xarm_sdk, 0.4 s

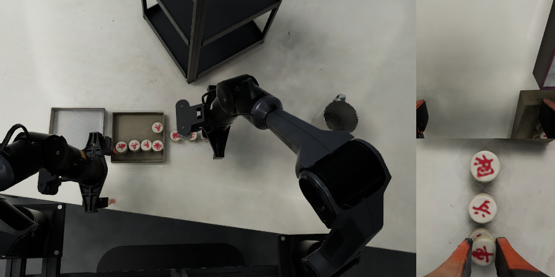R 260 -46 33, -4 15 -99, 98 18 -1, 23. L 127 157 29, 6 -31 -95, 99 13 2, 100. Camera -2 0 858, 28 -6 -96, 11 -99 9
right.set_servo_cartesian([260.1, -46.4, 32.5, -179.4, -9.0, 100.5])
right.set_gripper_position(199)
left.set_servo_cartesian([126.5, 157.2, 29.3, 178.6, 18.3, 96.7])
left.set_gripper_position(850)

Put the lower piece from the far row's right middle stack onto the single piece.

right.set_servo_cartesian([257.6, -47.0, 21.7, -178.9, -8.9, 100.1])
right.set_gripper_position(104)
left.set_servo_cartesian([125.0, 157.1, 27.3, 180.0, 17.6, 97.0])
